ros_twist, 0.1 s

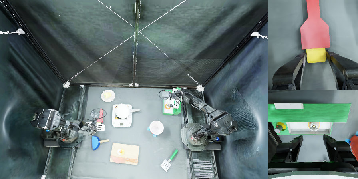R 242 -293 104, 3 20 -98, -99 11 -1, 52. L 86 270 10, 47 -7 -88, -13 -99 1, 35. Camera -206 16 1263, 43 -2 -90, 2 -100 3

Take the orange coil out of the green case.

right_twist: {linear: {x: 0.004, y: 0.001, z: -0.046}, angular: {x: -0.01, y: 0.00, z: 0.03}}
right_gripper: {position: 0.044}
left_twist: {linear: {x: 0.000, y: 0.000, z: 0.000}, angular: {x: 0.00, y: 0.00, z: 0.00}}
left_gripper: {position: 0.000}
